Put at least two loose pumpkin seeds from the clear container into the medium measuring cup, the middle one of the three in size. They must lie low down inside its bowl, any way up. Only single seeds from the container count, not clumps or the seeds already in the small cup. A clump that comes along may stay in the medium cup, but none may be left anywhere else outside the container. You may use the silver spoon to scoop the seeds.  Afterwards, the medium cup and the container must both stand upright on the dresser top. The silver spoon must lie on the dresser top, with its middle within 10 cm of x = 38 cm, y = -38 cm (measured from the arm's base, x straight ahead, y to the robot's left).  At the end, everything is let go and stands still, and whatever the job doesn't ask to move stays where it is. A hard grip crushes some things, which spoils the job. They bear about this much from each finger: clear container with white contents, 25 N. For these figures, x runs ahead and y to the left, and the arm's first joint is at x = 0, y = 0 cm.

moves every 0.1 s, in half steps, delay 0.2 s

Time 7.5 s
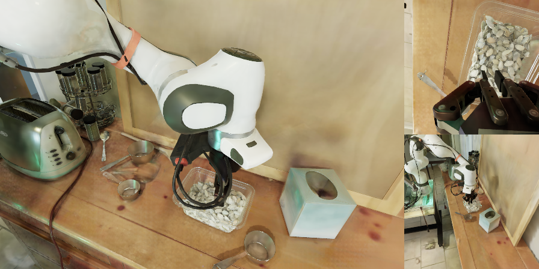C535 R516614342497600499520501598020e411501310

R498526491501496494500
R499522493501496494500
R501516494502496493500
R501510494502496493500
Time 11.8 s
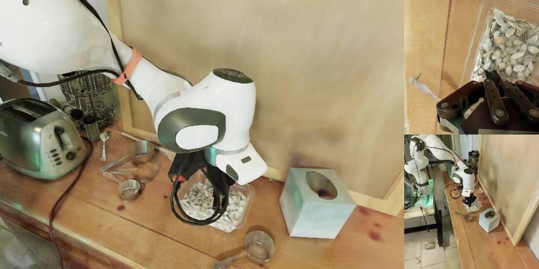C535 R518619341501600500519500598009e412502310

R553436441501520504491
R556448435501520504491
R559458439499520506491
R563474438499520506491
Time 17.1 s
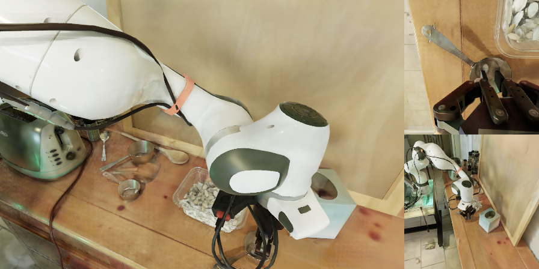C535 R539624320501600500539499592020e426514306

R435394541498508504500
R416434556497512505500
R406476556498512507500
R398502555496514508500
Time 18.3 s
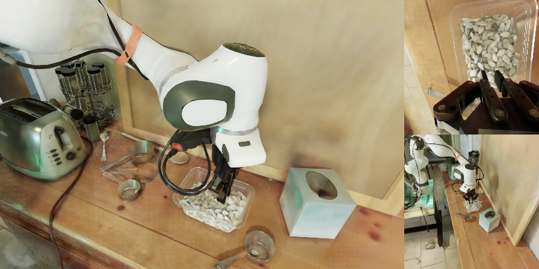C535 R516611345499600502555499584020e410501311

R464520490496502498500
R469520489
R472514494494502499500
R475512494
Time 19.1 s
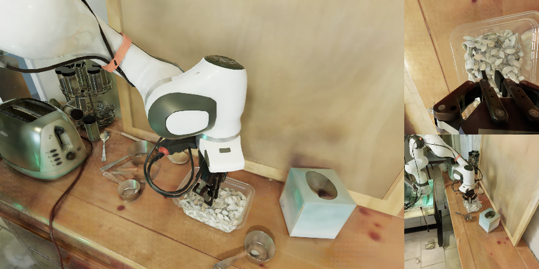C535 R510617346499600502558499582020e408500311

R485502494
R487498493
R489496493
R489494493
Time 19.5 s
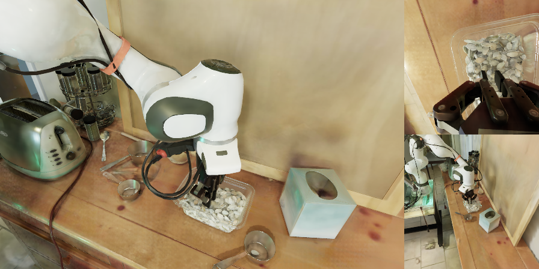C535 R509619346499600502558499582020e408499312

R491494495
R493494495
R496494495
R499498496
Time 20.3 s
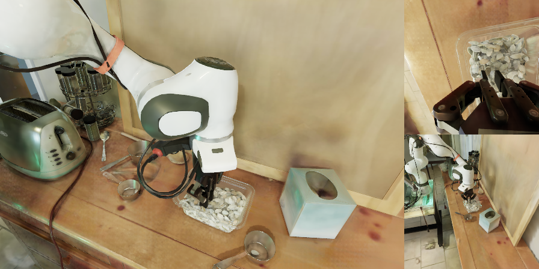C535 R508618345499600500557500582020e406498311

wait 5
R502516503
R504528505
R504536505
R502538503
R502530503
R502522503
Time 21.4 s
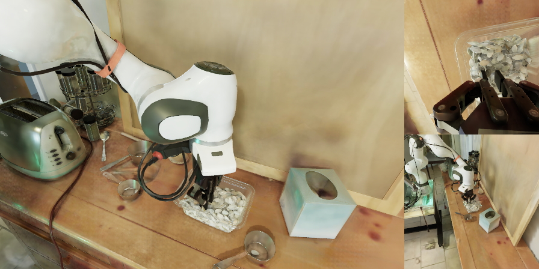C535 R508621345500600500557500582020e407499312

R502518503
R501520502
R501520502500502500480
R501520502500502500480
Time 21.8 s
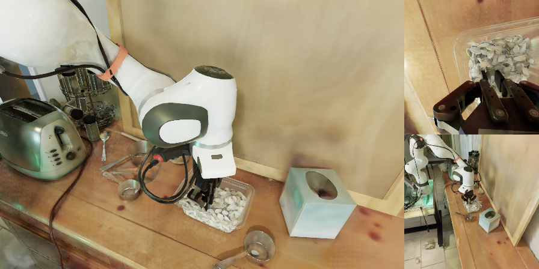C535 R508622345500600500557500582020e408500312

R501520502500502500483
R500520503500502500490
R500520503500502500490
R500520503501500502490
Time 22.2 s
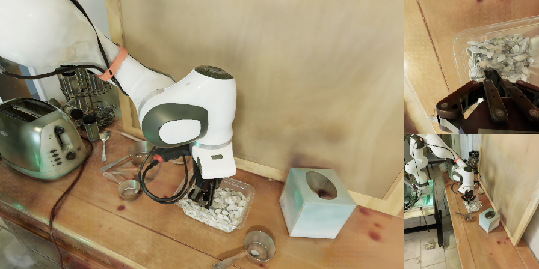C535 R508622345500600500557500582010e408499312

R498520501
R498520501
R498520501
R500520503
R505480503
R509440505
R530428487
R547422466
R550428453
R555442441
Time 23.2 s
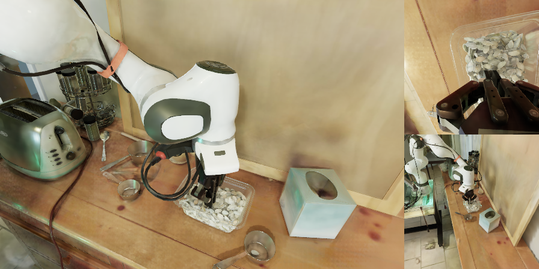C535 R512617344502600500558499582010e408499311

R560452437499498506490
R561462445501498507490
R566468445502498506490
R571470444502496506490
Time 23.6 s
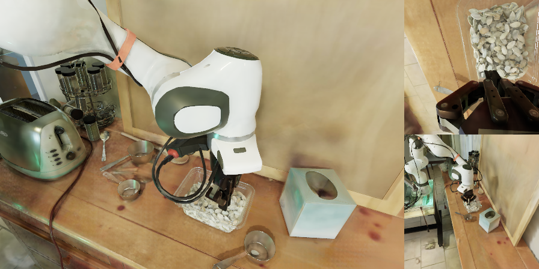C535 R520610335503600499559499581010e410500309

R567472450503496508490
R569484448503496508490
R568494451505498506490
R565500456505498506490
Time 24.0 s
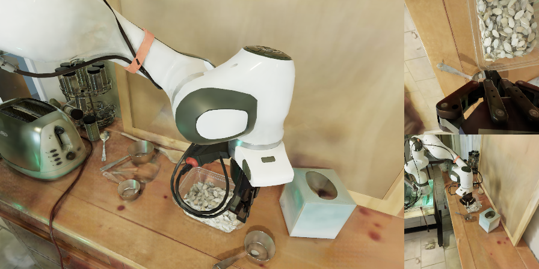C535 R529608325503600498558500581010e415504308

R546516474506496508490
R528522491506496508490
R514524502505496506490
R509518508505496506490
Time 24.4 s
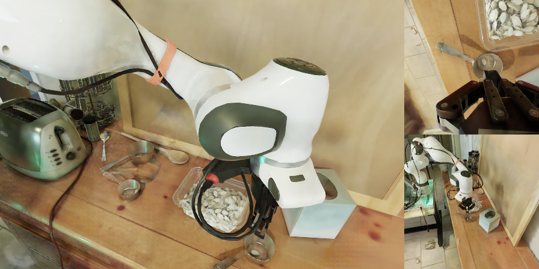C535 R537612319502600498559501581010e420509307

R509510508505498503490
R512506509507498502490
R512504509507498502490
R513504507507498499490
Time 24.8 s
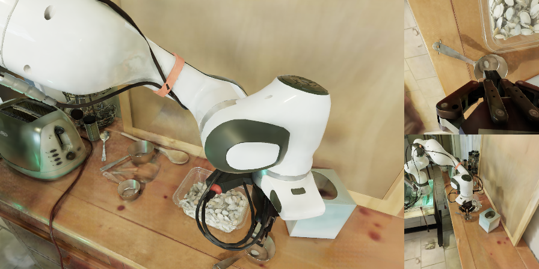C535 R536617319500600497558502581010e423511308

R513504507507498499490
R513502507507498499490
R511496507507498499490
R511490507507498499490
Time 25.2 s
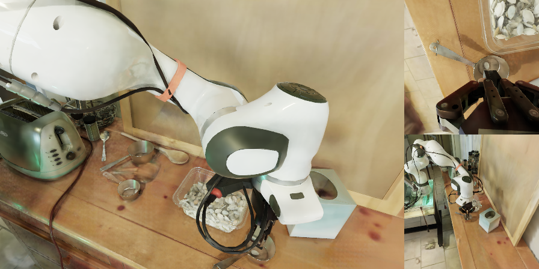C535 R537619319500600497559502581010e424512308

R509488505506498501490
R508486507506498501490
R508486507506498501490
R507486505506498501490
R504490502
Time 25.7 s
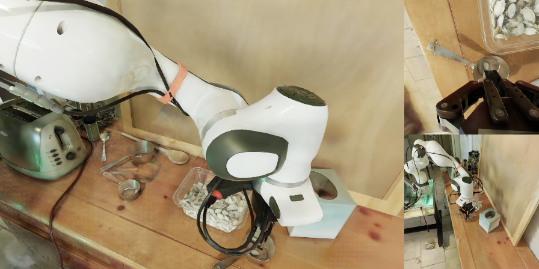C535 R537620319500600498558501581010e424513308

R500494500
hold
R494500502
R497502502
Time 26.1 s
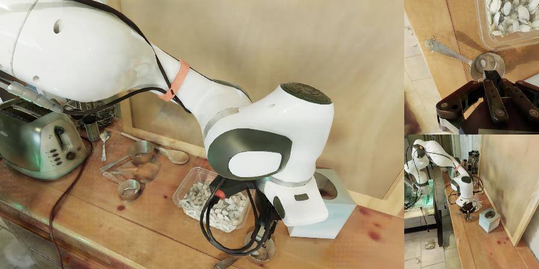C535 R538618319501600500558499582010e424513307

hold
hold
hold
hold
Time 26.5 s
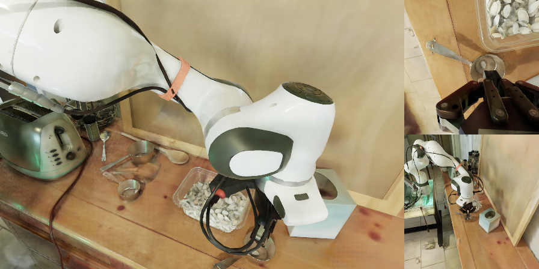C535 R538618320500600500558500582010e425513307

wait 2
R497522500
R496544501
R496550501
R498548501
R504532502502500496514
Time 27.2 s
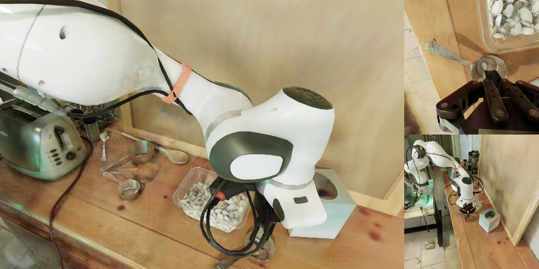C535 R537622320498600500558501582010e426514307

R505516503501500494510
R505504503501500494510
R505500503501500494500
R506498501501500494500
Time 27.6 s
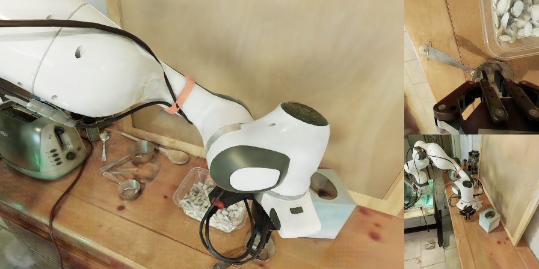C535 R537626320497600500558502582020e427516308

R506498501501500494500
hold
hold
R496502501
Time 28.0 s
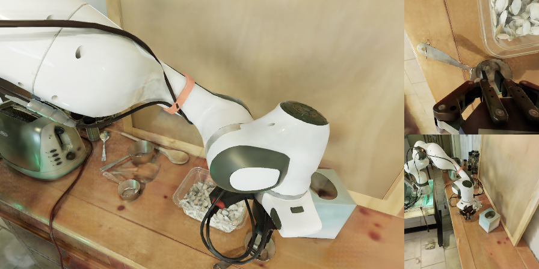C535 R538626320499600500558501582020e427516308

R493502501
R493454501
R494406499
R481366508501504502500
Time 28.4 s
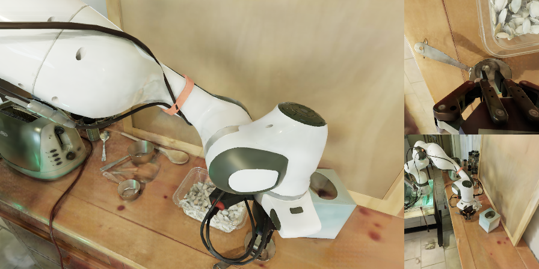C535 R538626320500600500558500582020e426515308

R464344516499506506500
R441376531500510510500
R425418547500514513500
R412460554498518514500
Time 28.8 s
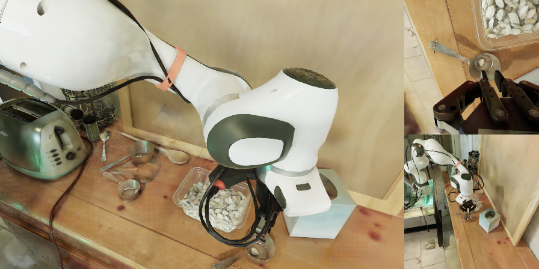C535 R536607322501600502559498581020e421509307

R428490538497514512500
R424502537497514512500
R420504537497514512500
R409502543497516512500
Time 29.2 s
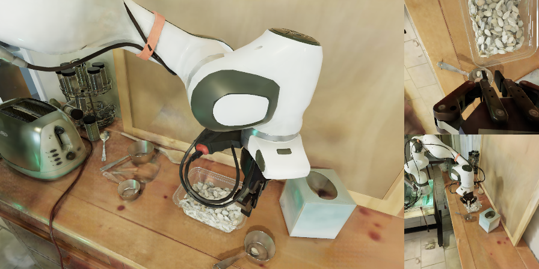C535 R528603330497600502563500577020e415504308

R425496534497514510500
R423492538499514508500
R418492539499516508500
R412496544500516510500
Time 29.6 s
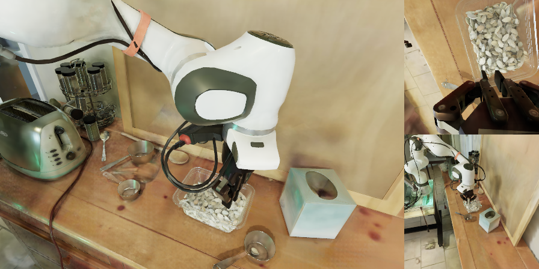C535 R518605336493600502567503574020e411501309

R430496534499514508500
R427496537499514508500
R425496541499516508500
R417498547499516508500
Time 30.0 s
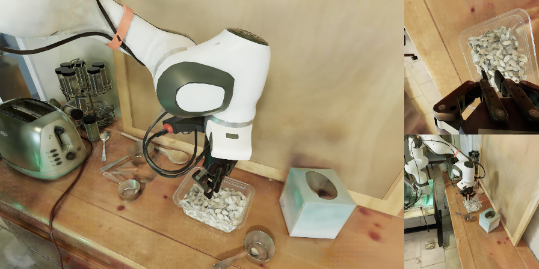C535 R508605343489599503571506570020e406498310

R434496536499514506500
R431496539499514506500
R428496541499516506500
R420498547499518506500
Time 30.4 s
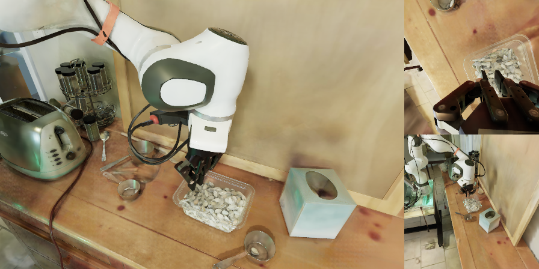C535 R498606350485599504574508566020e402496310

R439496535501514504500
R437496537501514504500
R434496539501516504500
R425498547499518506500
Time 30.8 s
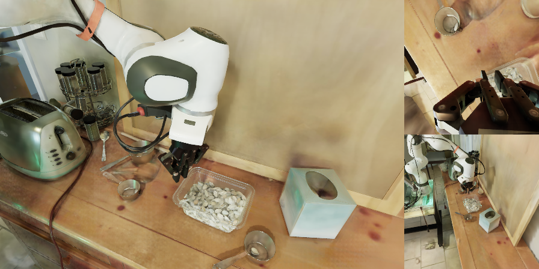C535 R488607356482598505578511562020e398494310

R441496539500514503500
R438496541500514503500
R435498544501516504500
R426498548501518507500
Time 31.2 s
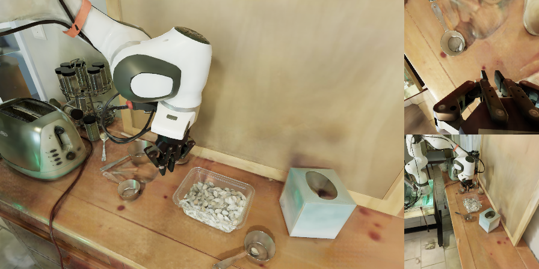C535 R479608363480598506581513558020e394492311

R443498537499514506500
R441496539498514504500
R437498542501516504500
R427498550501518504500
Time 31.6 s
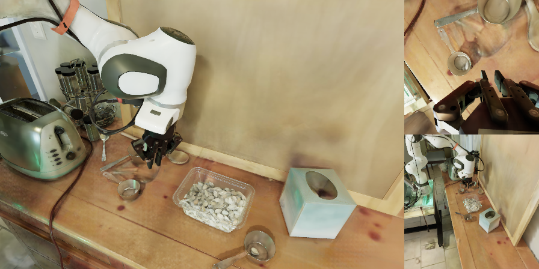C535 R469609370477597507583516553020e391491311

R443496537501514504500
R441496539500514503500
R437496542499516506500
R427498550499516506500
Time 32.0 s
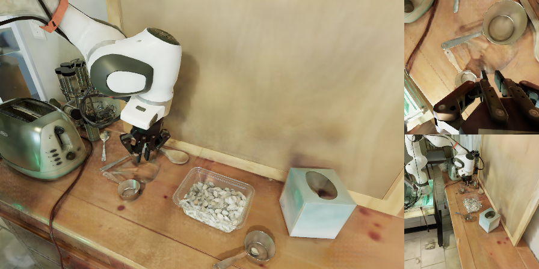C535 R460610377475596509586518548020e388490311

R444496539501514504500
R443496540501514504500
R439496543501516504500
R430498550499518506500
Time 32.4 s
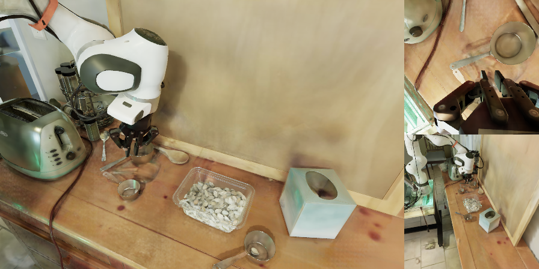C535 R450611383472595511587521544020e386489312

R444496539498514504500
R441496541499514506508
R439496545501516504508
R436496548501516504505
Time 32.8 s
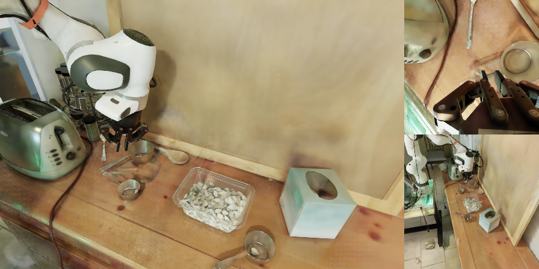C535 R441612390470595512589523539023e383489312

R445496540501514504500
R454504531500512503500
R466512524500512503500
R474516518500510503500
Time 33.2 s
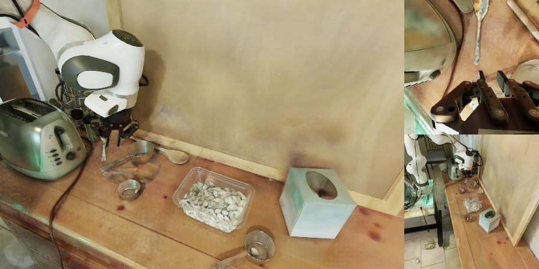C535 R432613397468594515590525534028e382489313

R477518516500510503500
R482516516500508503500
R485514517500508503500
R486514518500508503500
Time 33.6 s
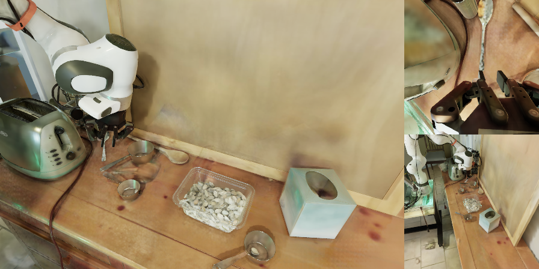C535 R428615398468593516591526532028e381489314

R488514520500506503500
R488514520500506503500
R490512520500506503500
R494510518500506503500
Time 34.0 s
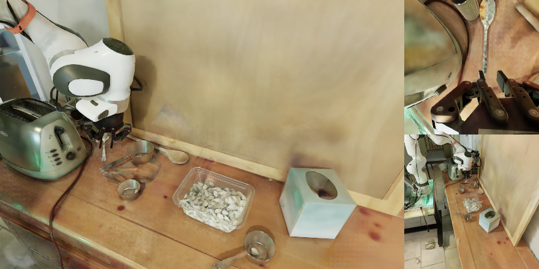C535 R426617399468593516591526531028e381489314

R497506515
R500502513
R500500513
R500500513
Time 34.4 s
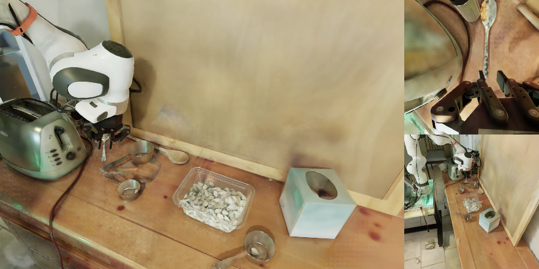C535 R425618400467593517592527530028e382489315

R501500512
R502500509
R503500508
R505498506
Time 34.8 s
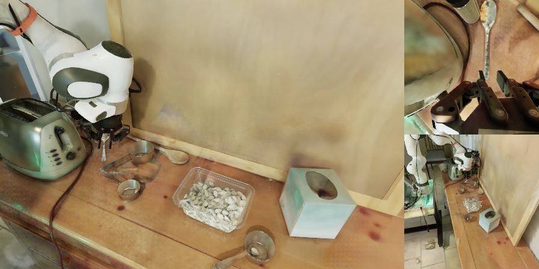C535 R425619400467593517592527528028e382489315

R505498503
hold
hold
hold
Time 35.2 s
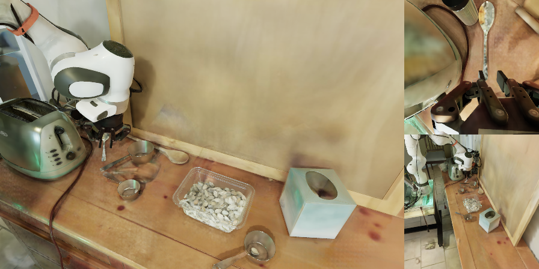C535 R425619401467593517592527528028e382490316

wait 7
R492510509504502502500
R485520520509504505500
R481532528515504506500
R482542532518504504500
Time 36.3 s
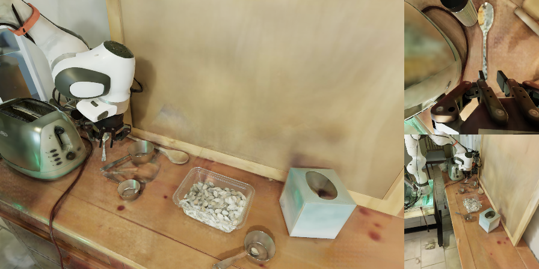C535 R424619402466592519592529527028e383490316

R483548534520504502495
R480550533518506501495
R484546525513504500500
R487542516508502497500
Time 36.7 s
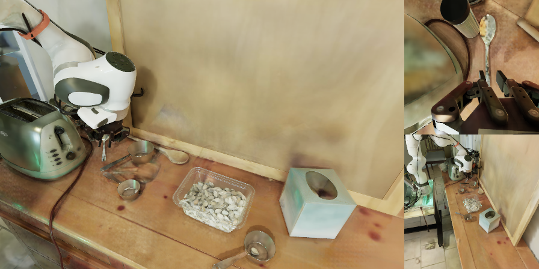C535 R421623408462588528591531527023e385491319

R493534508503500495500
R497526505502500493500
R498518501502500493477
R501512502503500495477
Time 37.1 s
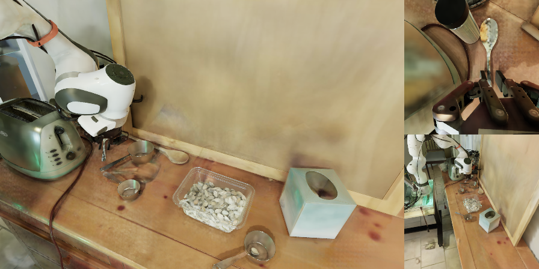C535 R419628410461587530591532527023e388493322

R502510499503500495481
R503508498502500493490
R503508498502500493494
R503508498502500493494
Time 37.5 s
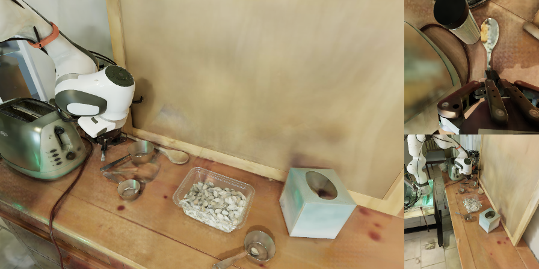C535 R419629411461587531591531527006e388493322

R502508496501500494494
R499508493
R500508490
R500508490
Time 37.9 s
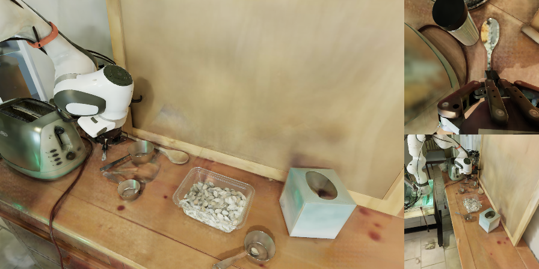C535 R419629411463587532592529527006e388493322

R500508490
R512464473
R521418456
R536382433
R544356417
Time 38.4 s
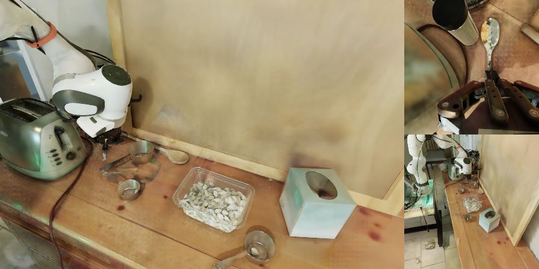C535 R420627411464588532592528527006e386492320

R530384428
R528416422
R527450418496500501494
R535466409494498502494
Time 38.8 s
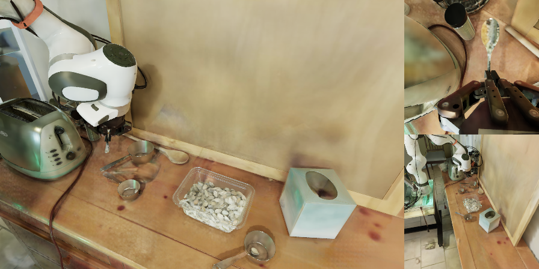C535 R428611403465587534593526528006e380488312

R543478403
R549482400
R550486402496498501494
R532486427
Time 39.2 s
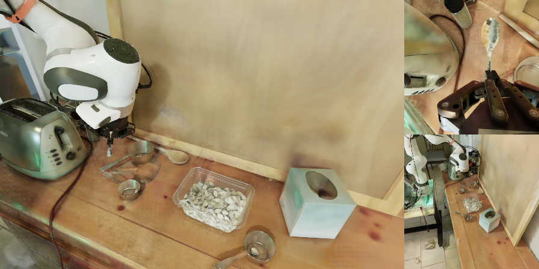C535 R435609391466588534593526527006e378487308

R530486428
R532486424
R540488412498496501494
R530486428
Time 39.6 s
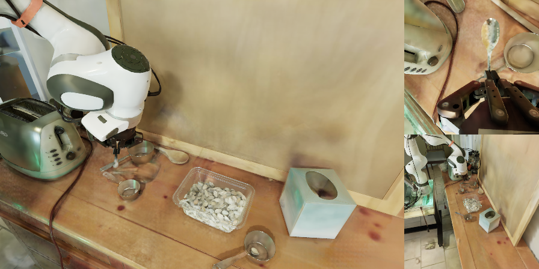C535 R442610382467588534593525526006e379487306

R533486426
R533488423497496502494
R543488415496496501494
R532486431497496502494
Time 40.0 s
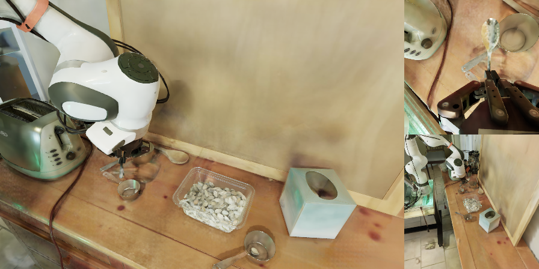C535 R449611372468588535594523526006e380487304

R535488432497496502494
R540488428498496504494
R549490420495496504494
R541488435497496505494
